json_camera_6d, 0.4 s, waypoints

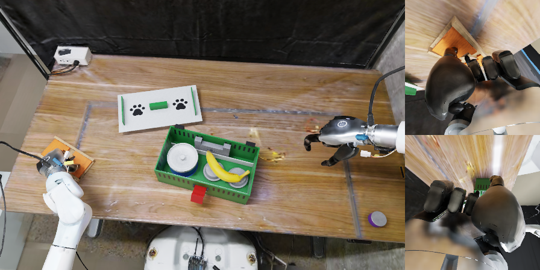R 336 59 856, -13 54 83, 60 71 -37, 45, tips -31 -134 241, -29 -189 242, -7 -144 142, 13 -146 137, 32 -150 128. L -480 104 1083, 7 26 96, -88 -43 18, 27, tips -33 150 231, -33 185 232, -12 153 144, 5 159 133, 24 162 123. Camera 1038, 0 -46 -89
{"right": {"position": [0.336, 0.059, 0.856], "rotation": [0.789, -0.452, 0.416, 0.601, 0.709, -0.370], "gripper": 0.045, "thumb": [-0.031, -0.134, 0.241], "index": [-0.029, -0.189, 0.242], "middle": [-0.007, -0.144, 0.142], "ring": [0.013, -0.146, 0.137], "little": [0.032, -0.150, 0.128]}, "left": {"position": [-0.480, 0.104, 1.083], "rotation": [-0.461, 0.864, -0.200, -0.885, -0.432, 0.176], "gripper": 0.027, "thumb": [-0.033, 0.150, 0.231], "index": [-0.033, 0.185, 0.232], "middle": [-0.012, 0.153, 0.144], "ring": [0.005, 0.159, 0.133], "little": [0.024, 0.162, 0.123]}}

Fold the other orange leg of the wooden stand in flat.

{"right": {"position": [0.336, 0.060, 0.856], "rotation": [0.789, -0.453, 0.415, 0.601, 0.709, -0.369], "gripper": 0.048, "thumb": [-0.031, -0.134, 0.241], "index": [-0.029, -0.189, 0.242], "middle": [-0.007, -0.144, 0.142], "ring": [0.013, -0.146, 0.137], "little": [0.032, -0.150, 0.128]}, "left": {"position": [-0.478, 0.108, 1.086], "rotation": [-0.463, 0.862, -0.207, -0.883, -0.426, 0.197], "gripper": 0.030, "thumb": [-0.033, 0.151, 0.231], "index": [-0.033, 0.185, 0.232], "middle": [-0.012, 0.153, 0.144], "ring": [0.005, 0.159, 0.133], "little": [0.024, 0.162, 0.123]}}
